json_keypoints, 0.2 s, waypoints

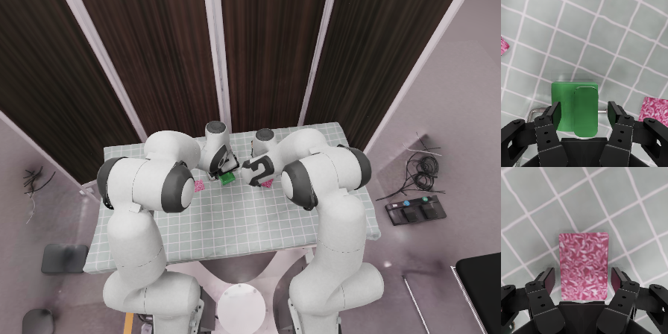R 523 -78 17, 0 0 -100, -92 39 0, 66. L 524 96 65, 0 1 -100, -48 87 1, 55. Camera -119 -16 1193, 51 -1 -86, -2 -100 0
{"right": {"points": [524.0, -78.6, 136.9, 563.0, -95.1, 16.7, 483.9, -61.8, 17.1]}, "left": {"points": [524.3, 94.8, 185.2, 505.7, 128.2, 65.5, 541.9, 62.9, 65.0]}}

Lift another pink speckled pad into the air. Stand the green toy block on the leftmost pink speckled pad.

{"right": {"points": [523.4, -77.9, 136.4, 562.6, -94.4, 16.2, 483.3, -61.1, 16.6]}, "left": {"points": [523.1, 95.1, 186.2, 504.9, 128.6, 66.4, 541.1, 63.2, 66.0]}}
